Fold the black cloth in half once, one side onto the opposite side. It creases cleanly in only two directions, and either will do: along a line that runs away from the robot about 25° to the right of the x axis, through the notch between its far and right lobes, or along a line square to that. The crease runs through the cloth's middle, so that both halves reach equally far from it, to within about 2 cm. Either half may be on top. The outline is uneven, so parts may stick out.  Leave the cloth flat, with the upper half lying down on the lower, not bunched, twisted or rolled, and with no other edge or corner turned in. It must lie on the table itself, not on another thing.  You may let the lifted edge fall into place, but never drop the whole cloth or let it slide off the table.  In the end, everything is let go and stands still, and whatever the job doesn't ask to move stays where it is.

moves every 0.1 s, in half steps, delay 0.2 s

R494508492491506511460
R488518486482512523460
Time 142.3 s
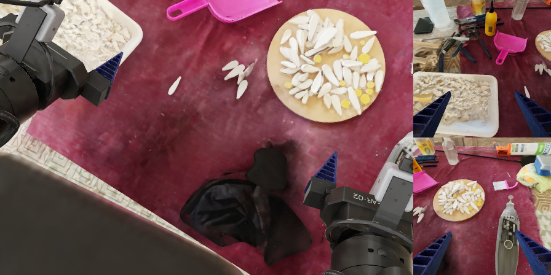C580 R557695274523558578596502471104e518651160 L461695321547558567582501442104e397652217

R489514488483514524460e534514525
R488514486483514524460e550512519
R486516483479510522471
R481514484480510524487
R483514480481514525500e545506522
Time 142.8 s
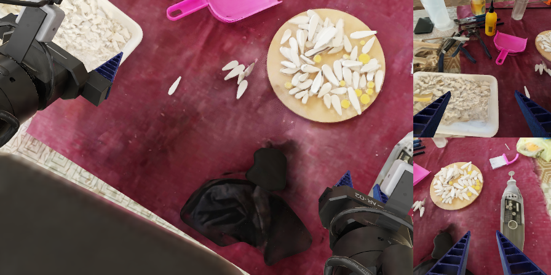C580 R554701269517575564590515459038e523653165 L461695321547558567582501442104e397652217

R482516478481514525500e553502516
R480518472479510522500
R478518472480512524500
R474518470481514525500e534498510
R471518466480514527500e542494505
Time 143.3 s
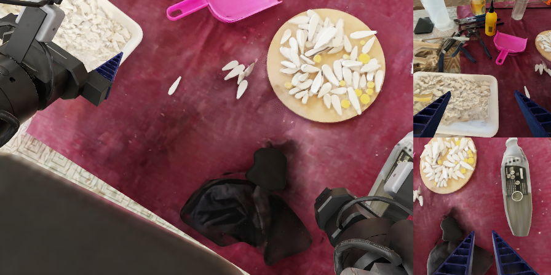C580 R548705262504588548579526445030e531655171 L461695321547558567582501442104e397652217

R471520459477510523500
R471520459480512524500
R471518462482514523500e524492493
R473516465484512519500e535488487
R479512471488506514500
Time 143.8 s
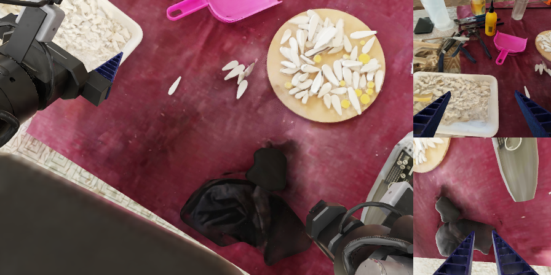C580 R540710252487594531564532430030e536655173 L461695321547558567582501442104e397652217

R488506486493504507500
R492506486493504507500e524490493
R488506486494504509500e530488491
R491508484495502506500
R489506488495502506500
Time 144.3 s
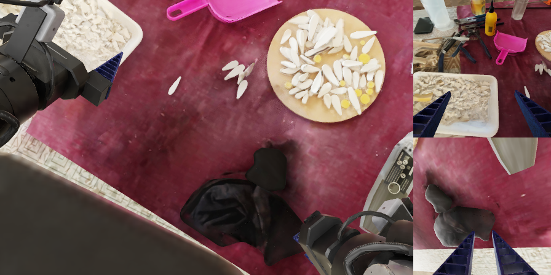C580 R535712246478595523556532423030e542653171 L461695321547558567582501442104e397652217

R492506489495504506500
R493504490495504506500e527488493
R493504490495504506500e533484491
R495504489
R494502495498500501500
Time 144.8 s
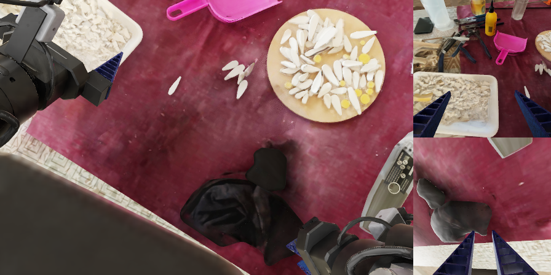C580 R533714243473594520552531420030e545651169 L461695321547558567582501442104e397652217

R498502497
Re512494499
Re512494499
hold
hold
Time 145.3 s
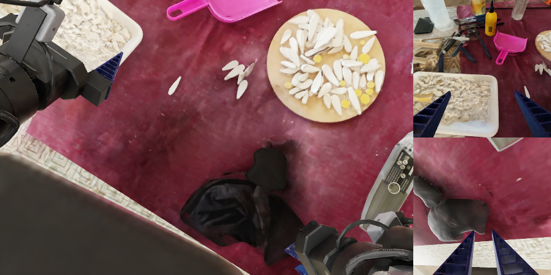C580 R532714242473594518551531420030e548650169 L461695321547558567582501442104e397652217

hold
R497506502489502495500
R494514502481504491500
R490512507484502492500
R494512502490500492500e531494527
R497512502491500494500e538488520
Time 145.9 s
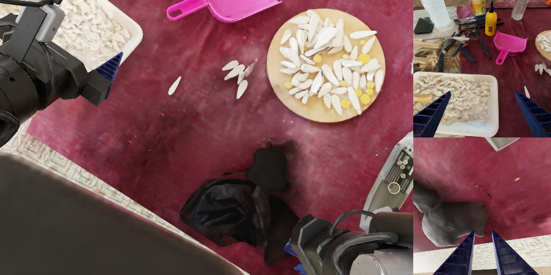C580 R532716242477597511551521416030e549651174 L461695321547558567582501442104e397652217

R503514498491498494500
R500512500492498496500
R500508497
R498502501499500498470e521490505
R500502500500500500470e521488502
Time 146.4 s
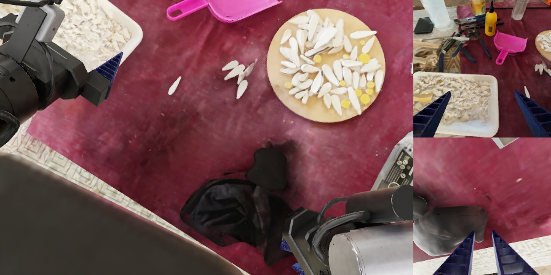C580 R532719243482598503552512415030e553651179 L461695321547558567582501442104e397652217

R503500498500500500484
R500500497500500500491
R502500499500500500491
R500500500500500500491
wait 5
R495470506493496493491
R492438513485492486491
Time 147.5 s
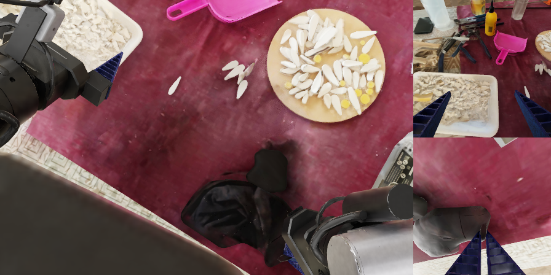C580 R531719243482598503551512415010e557649182 L461695321547558567582501442104e397652217

R481428535487488485491e541484608
R477436543487488485491e573448635
R480452548486488483491
R476464553487488482491
R479478539492492489491e507454600
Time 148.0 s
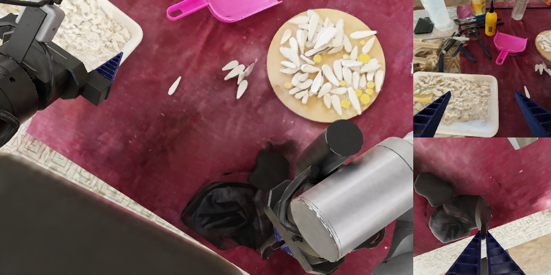C580 R527705249493599489557495418010e564644203 L461695321547558567582501442104e397652217

R480492541491492487491e486464591
R475498552487492485491
R474498543490492490491
R479510537490494490491e462472568
R478518538489492488491e452470571
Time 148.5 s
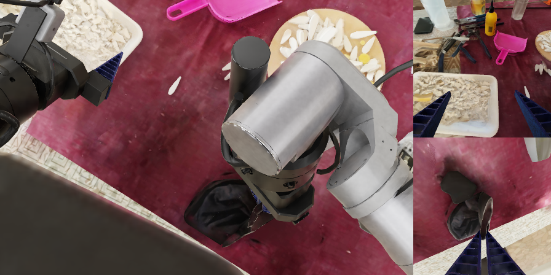C580 R520701261506598479561480423010e561635231 L461695321547558567582501442104e397652217

R478518542492492489491
R489512522495496493491
R492514513497498495491
R492518513495496493491e477474533
R488518514495496493491e475468537
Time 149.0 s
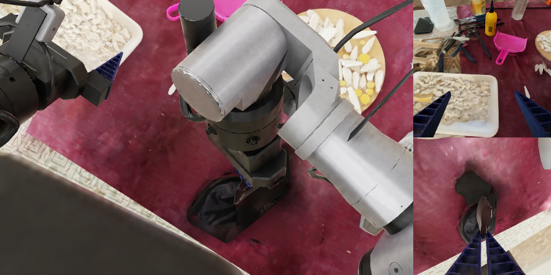C580 R516704268515595473563470428010e551630244 L461695321547558567582501442104e397652217

R499514516497496492491
R497512510
R496510508498498497491
R493510507e482476523
R493510507498498497491e480472524
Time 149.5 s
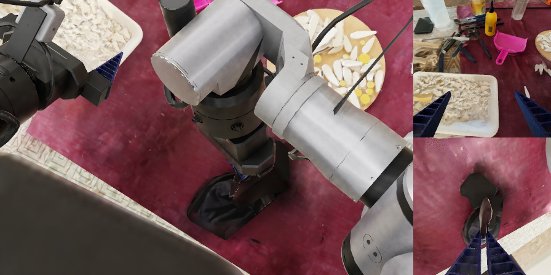C580 R514708271520594470563465431010e545626250 L461695321547558567582501442104e397652217

R502508510498496494491
R496506505
R497502502
Re499490506
Re499490506
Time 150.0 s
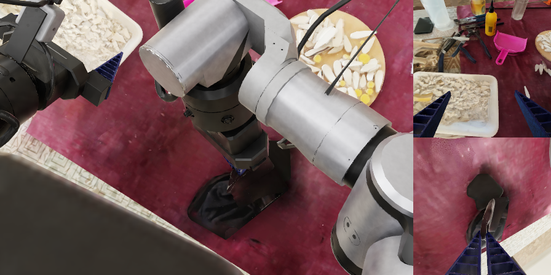C580 R513710273522593469563462432010e541623253 L461695321547558567582501442104e397652217

hold
hold
hold
R495500506500502500523
R490500514500502500523
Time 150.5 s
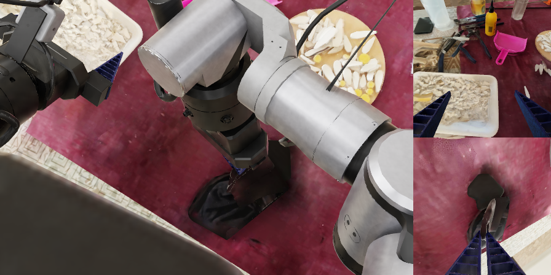C580 R513710273522593469564462433010e541622254 L461695321547558567582501442104e397652217

R487510516509498509517
R489520512516498516500
R497530502517500517500e557500480
R494536499518500519500e555504474
R501512494516498516500
